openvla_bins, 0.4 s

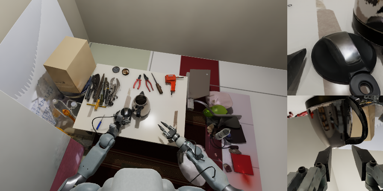R 121 205 1204, -71 -59 39, -70 52 -48, 31. L -142 137 1351, 35 -58 74, 92 34 -18, 101. Camera 1269, 1 -47 -88

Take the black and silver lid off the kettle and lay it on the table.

128 128 128 128 128 128 76 128 130 131 128 128 128 254
